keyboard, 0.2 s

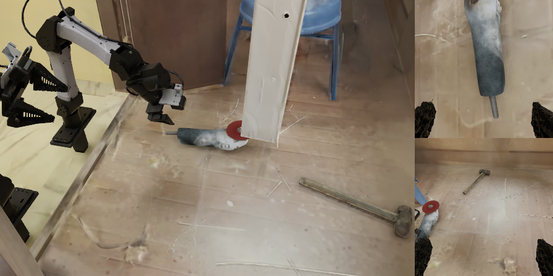R -326 486 628, 93 37 0, -3 8 -100, 94. L -114 780 954, 53 82 22, -24 40 -88, 83. Camera 956, 0 69 73, 100 0 0

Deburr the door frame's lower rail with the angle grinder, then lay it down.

R> a13 r22 w1 k2 l6 L> d8 f37 s18 i5 l4 x1
